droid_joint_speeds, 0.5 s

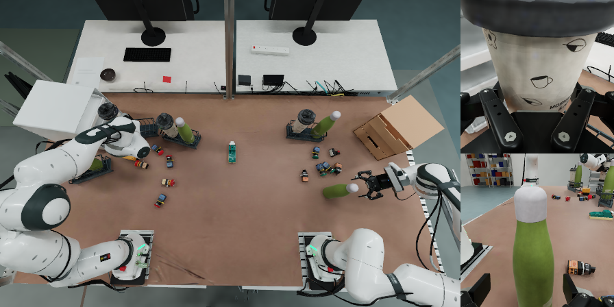R joints 69 -58 -114 -119 -6 87 -127, 309 -677 167, -21 91 -35, 98 21 -3, 88. L joints 19 22 -23 -123 118 122 -139, 686 635 214, 66 68 -31, 71 -71 -4, 76. Camera 181 -8 1168, 30 -1 -95, 0 -100 1

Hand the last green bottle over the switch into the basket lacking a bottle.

[0.03, -0.03, -0.04, 0.02, -0.04, 0.02, 0.00, 0.00, -0.04, 0.04, 0.06, 0.03, 0.02, 0.01, -0.03, 0.58]
